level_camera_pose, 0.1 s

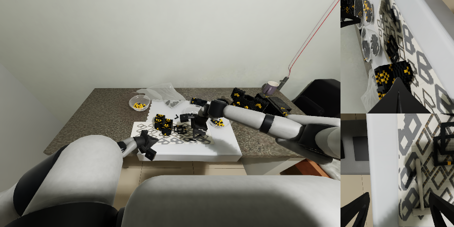R 130 555 403, -24 97 -6, 2 7 100, 74. L -78 561 356, 72 52 46, -37 84 -39, 0. Base. Camera 676, 0 71 70, 100 1 0
R533639351476597494502507600074 L481640339572552546463584461000 B500500500

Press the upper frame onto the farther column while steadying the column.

R533639351476597494502506600074 B508505501
